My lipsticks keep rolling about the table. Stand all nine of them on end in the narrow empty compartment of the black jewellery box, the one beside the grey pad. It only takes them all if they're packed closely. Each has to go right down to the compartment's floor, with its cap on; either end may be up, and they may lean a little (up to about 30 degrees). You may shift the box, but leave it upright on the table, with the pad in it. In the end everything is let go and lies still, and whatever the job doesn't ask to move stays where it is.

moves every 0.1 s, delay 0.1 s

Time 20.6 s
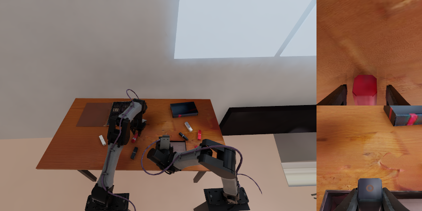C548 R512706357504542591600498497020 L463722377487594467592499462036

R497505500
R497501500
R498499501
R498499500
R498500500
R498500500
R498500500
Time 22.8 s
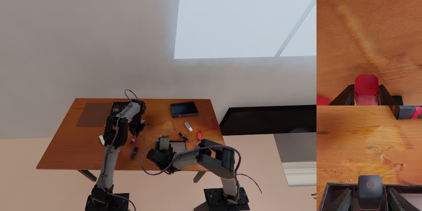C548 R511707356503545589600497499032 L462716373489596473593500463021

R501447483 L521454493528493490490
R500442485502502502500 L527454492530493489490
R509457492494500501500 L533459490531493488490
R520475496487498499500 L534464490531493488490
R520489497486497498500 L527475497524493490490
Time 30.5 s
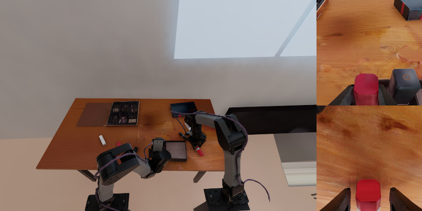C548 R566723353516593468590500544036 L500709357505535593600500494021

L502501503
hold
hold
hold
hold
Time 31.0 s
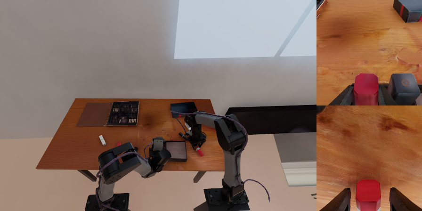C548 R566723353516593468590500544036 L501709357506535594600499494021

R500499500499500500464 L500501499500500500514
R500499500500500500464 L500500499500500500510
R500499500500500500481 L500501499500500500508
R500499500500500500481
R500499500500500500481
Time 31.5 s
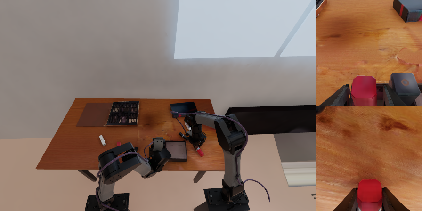C548 R566723353516593468590500544021 L501709357506535594600499494031

hold
R498485499506502502490 L500493496
R496470499511504505490 L500487492
R495467500513504506490 L499486491
R487458503519505509490 L498473487
R482457501521506510490 L496464483
R475458496523507510490 L494456482
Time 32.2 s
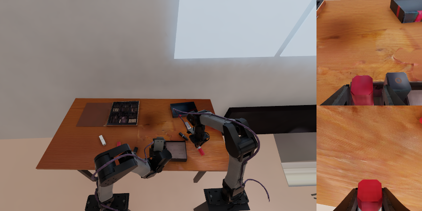C548 R565712351510598480592499540021 L502704354508535593600499492031

R469458497525508511490 L492454483500497501500
R464463497526509511490 L486471489492498503500
R463467497526511511490 L481487493484499505500
R472477501520510508490 L482501495484500506500
R472478503521510508490 L479509495479502506500
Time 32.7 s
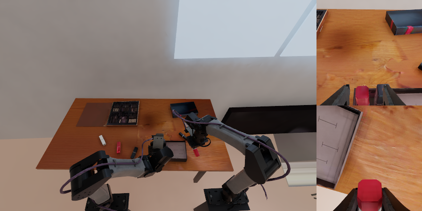C548 R552698344498600505594500534021 L500690351509541591600496492031

R469478503523511508490 L478511494476504506500
R474480504521509507490 L482506494480503504500
R469477504524510508490 L482503493479504502500
R466477505526512508490 L481506491477505503500
R472480506523510507490 L482505492480504502500
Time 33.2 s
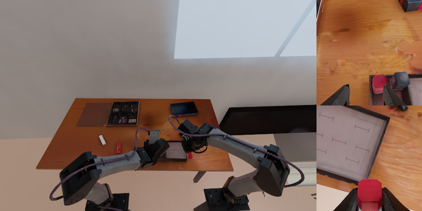C548 R542694339496597524596497528020 L494693352508563577599499490031

R468479505524511509490 L480503492479504502500
R467477507527513510490 L479505490477506503500
R472479507524511509490 L481503491481505503500
R468479506525511510490 L480503490480506503504
R467481507527513510490 L478505488477508504500
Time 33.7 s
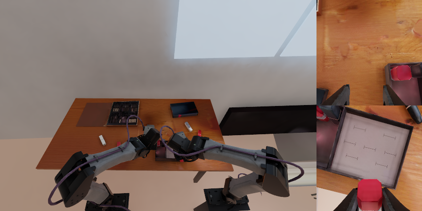C548 R531690335494590544598496522020 L487696352508579560599499488031

R461482505531513509490 L473505490473508504500
R457482503532513510490 L471508490471508505500
R460478508534515512490 L473515485469509506500
R462474511535515514490 L473519481467510507500
R467474512536514514490 L474518480467510507500
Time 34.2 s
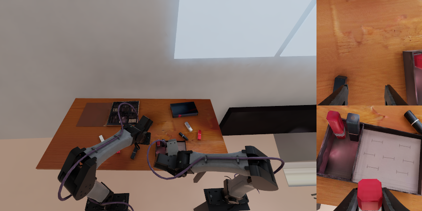C548 R518691330499573568599490512020 L476698355507594533599499484034

R471475512536513513490 L475516480468509507500
R478477514536512512490 L477515479468509506505
R483477514535512511490 L478515478468508506505
R489477513528509510490 L484509479475507505500
R491475510520506510490 L486508478477506505500
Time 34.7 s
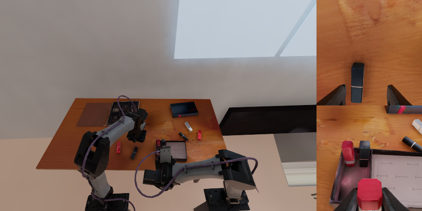C548 R511691331506547588600492497020 L469705355500600501597500477038

R494475507514503509490 L488506478478505505500
R494477505511501507490 L488506482479504505500
R494480504509501506490 L489504483483503504500
R494482504508501506490 L491502481483503504500
R494484503507500505490 L493501482484502503500
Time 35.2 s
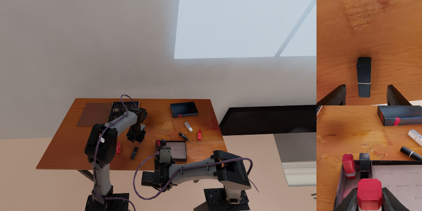C548 R511688332507540591600496494020 L466709354495599484596501472038

R496488502505500504490 L493503484483502504500
R497492501503500503490 L492504483482502504500
R498495500 L492502482483502504500
R499496500 L493498482486501503500
R499498500 L493494482489500503500
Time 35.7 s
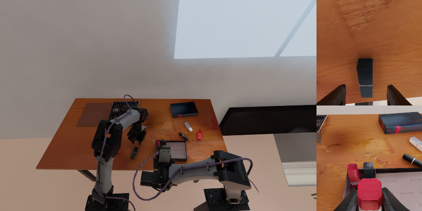C548 R510686333506536593600499494020 L466713354491596473595500470038

L494493483491500502500
L494493485492500502500
L495494485492499502500
L495495487493499502500
L496496490495499501500
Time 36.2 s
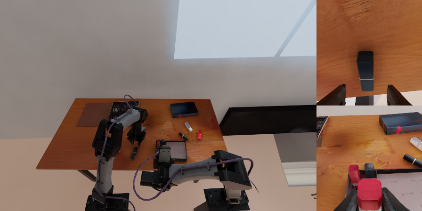C548 R510685333506536593600500494020 L465711352490594469595500469038

L498498493496500501500
L499499496
hold
hold
hold
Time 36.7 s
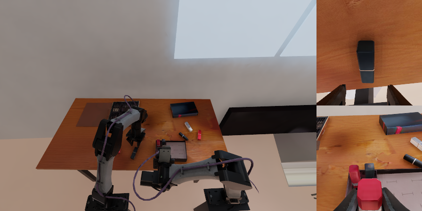C548 R510685333506536593600500494020 L464711350489593465595500470038

hold
R500503515 L500508501499499500500
R500505529 L498516500497499501500
R500506532 L498518500497499501500
R499517533499498498490 L498522501498499501500
R494527530499495497490 L499525502499498500500
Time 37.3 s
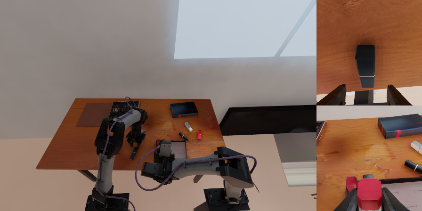C548 R511685342508535593600501491020 L464715349488591461595500470038

R494527523499495498490 L499522502
R492532515499495499490 L499520500
R491538508499496499490 L499516501
R494538503499497497490 L499511500
R500540502498498497490 L499510500
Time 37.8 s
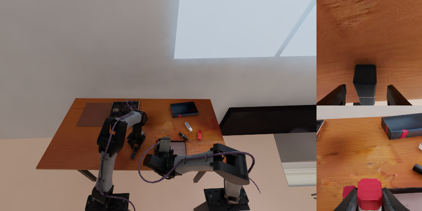C548 R510694348505535594600500495020 L464721350488591460596499471038

R504535501498498498490 L499508499
R506535502 L499508499
R506532502498499498490 L499507499
R504527505 L498506498
R503522507 L498506498
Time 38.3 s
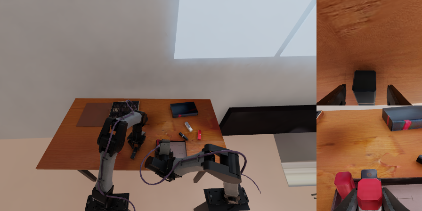C548 R511701349504535594600501495020 L464721350489591461596499471038

R504521509498499498490 L498505498
R505521509498498497490 L499504499
R504521505498498496490 L500502500
R503520504498498496490
R502520503498498496490
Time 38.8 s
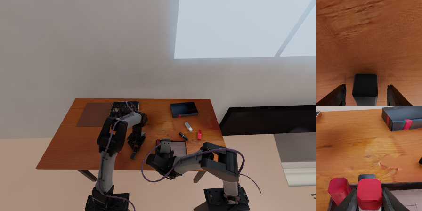C548 R512702352504534594600502495020 L464723350489591461596499471038

R503521502498498496490
R504523501498499496490
R504522500497499496490
R504520500497499496490
R504518500498499497490
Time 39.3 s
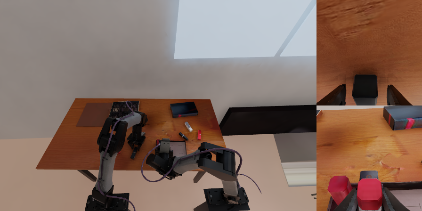C548 R511703352504534594600502496020 L464723350489591461596499471038

R504517500498499497490
R504517500498499497490
R504517500498499497490
R504515500498499497490
R503509500
R501503500
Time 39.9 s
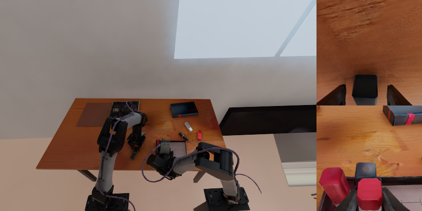C548 R512707352504536593600500496020 L464723350489591461596500472038

hold
hold
hold
R501501499500500499514 L500500500499501500462
R501501499500500499514 L500500500499501500462
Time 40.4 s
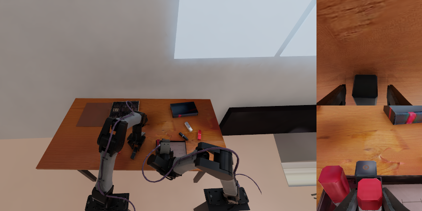C548 R512707353503536593600500497021 L464723349489591461596500472019

R501501500500500499512 L500500500499500500482
L500500500500500500482
L500500500500501500482
hold
R500495496 L500485501505500499490
R500490493 L500470501510499498490
R500486491 L500460501513498497490
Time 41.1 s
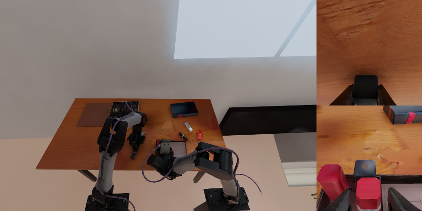C548 R513708352504537593600497497033 L463722349489591460596500472020

R499471487 L502446504520497495490
R497456483501501504500 L504441505524496494490
R496444483502502505500 L506445502526496494490
R497440485503502505500 L507450503528495495490
R514458498498503503500 L510462503526496496490
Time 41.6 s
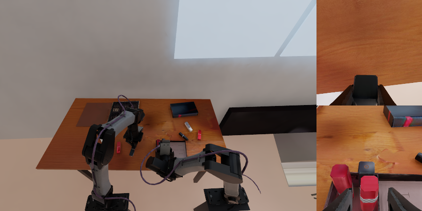C548 R511697347503538593600497498033 L464702348497599483597498476020

R531476510493504501500 L511470504524496496490
R540489518489504501500 L511475506523496496490
R531496514490502501500 L507482508518496497490
R526499512488500501500 L509481509519496497490
R525500512487499502500 L511481508521496497490
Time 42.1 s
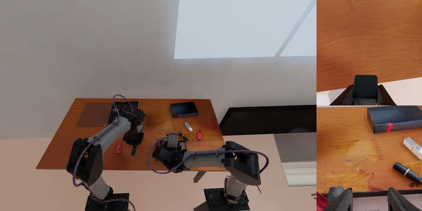C548 R523693352508546588600498492033 L467695345502600501598499479020

R531499516485499503500 L514479504523496497490
R523497512489499503500 L511480507520497497490
R521498510487498503500 L513480509522496496490
R522501510485497502500 L515482508523495496490
R528501514483498502500 L516482504524495496490
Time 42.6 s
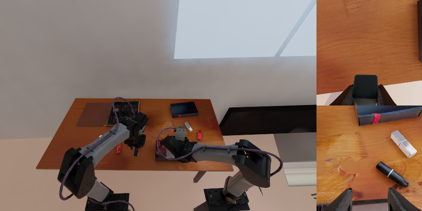C548 R536694360510560579599498489033 L471693342502599516598501480020

R533500517482499503500 L521479504526494495490
R529500515481497504500 L523479505528493494490
R522498513483497505500 L522480506527493494490
R520494515483497506500 L524480505528492493490
R520494516481497507500 L526479506530491492490
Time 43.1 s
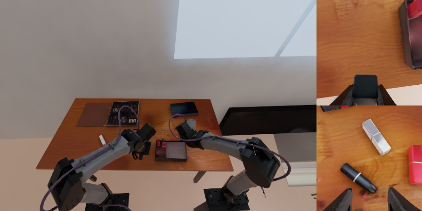C548 R553698368514577562599496484033 L479691336503593536598504480020

R516495513484497506500 L523480507527492492490
R518502512480497505500 L525479506529491491490
R521508510476497505500 L528478505532490490490
R512504507481496505500 L522479506527491490490
R515503506481498506505 L523479506528491489490
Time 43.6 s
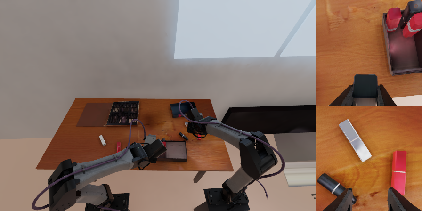C548 R566700377511590542598497479033 L490690331505582557598507481020

R514504504478497506505 L524480508530489489490
R515506508475499507500 L527484505533490491490
R519508507474500507500 L527486504533491491490
R510505497479499506500 L516483509527491490490
R505503493479498506500 L511480513528491489490
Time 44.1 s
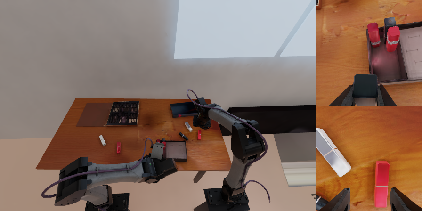C548 R574704384506598518597498477037 L498692329503564577599510487020

R504502492479499507500 L509480514528492488490
R502501495482499506500 L508483512525493490490
R504503493481501506500 L507482509519495491490
R503502490480501506500 L506479508514496490490
R501501492481501506500 L504479506511497491490
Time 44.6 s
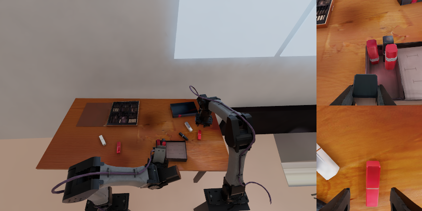C548 R577708385502600498597498477037 L500691331502548587599508493020

R499500489484500505500 L502483504509497492490
R498499486484501505500 L501484504508498493490
R497499487483501506500 L501486503507498494490
R497500490482502506500 L501488502505499495490
R498500488484502506500 L501491501503499497490
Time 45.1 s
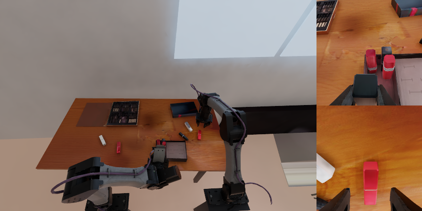C548 R579711387497598482597498475037 L500688332502542591600503496020

R497497485487501504500 L500495500
R496492484491500503500
R495490489494500503500
R495491491496500503500
R495492493496500503500
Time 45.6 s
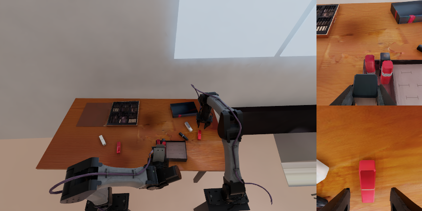C548 R579712384495596474597498474037 L500687332503541591600502497020

R496494494497500502500
R497496496
R498499497
R499500498
L502499500
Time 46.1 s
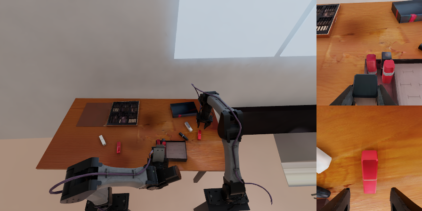C548 R578710383493595471597499474037 L500687332502541591600503497020

L502499500
L502499500
hold
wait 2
R500506499496500501500 L502503515
R499512497493500502500 L503505530500501499490
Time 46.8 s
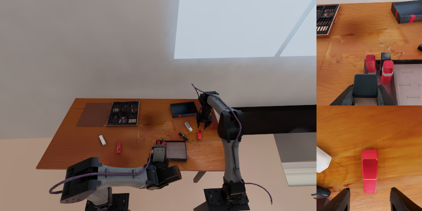C548 R578711383493595471597499474037 L500686333503541591600502496020

R499513497492500502500 L504505531
R499521495490499502500 L504517532500503499490
R499525496490500503500 L508528529499505500490
R500520497492500502500 L507530522499505501490
R501515497495500502500 L506534515499504501490
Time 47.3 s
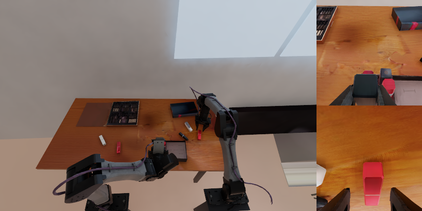C548 R577720382491591460597499475037 L500691345502541591600500498020

R501508498 L507536507500504499490
R500503500 L503540506500503499490
R501504500 L497540505
R501504500 L496532506
R501504499 L498520510
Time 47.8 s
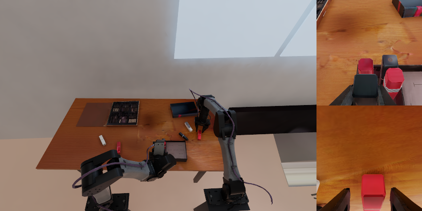C548 R577722382491591459597499476037 L501703347504541591600501495020

R501503499 L500514513
R501503499 L499511514
R501502500 L499512512
L499512510
L499511507
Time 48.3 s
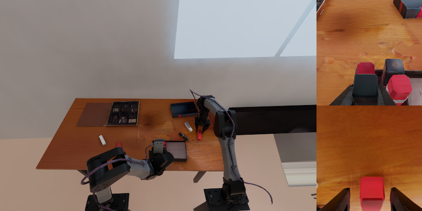C548 R577723381490591459597499475037 L501705351505540592600498496020

L499510506
L499510505
L499512504
L499514503
L498513503
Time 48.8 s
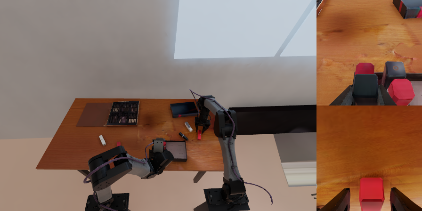C548 R577723381490591459597500475037 L501706352505540591600498495020

L498511503
L498509502
L497509502
L497509502
L497509502
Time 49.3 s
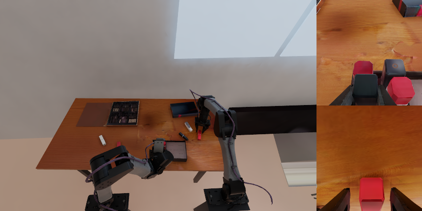C548 R577723381490591459597500475037 L501707352506540591600498495020

L497508501
L497506500
L497503500
L499502500
hold
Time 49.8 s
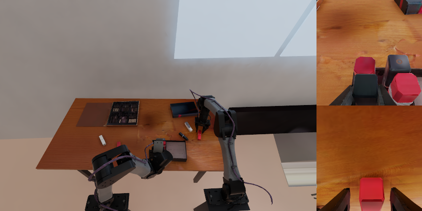C548 R577723381490591459597500475037 L501709353506541591600499494020

hold
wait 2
R500500500500500500463 L500500500500500501514
R500500500500500500463 L500500500500500501510
R500500500500500500483 L500500500500500501508
R500500500500500500483
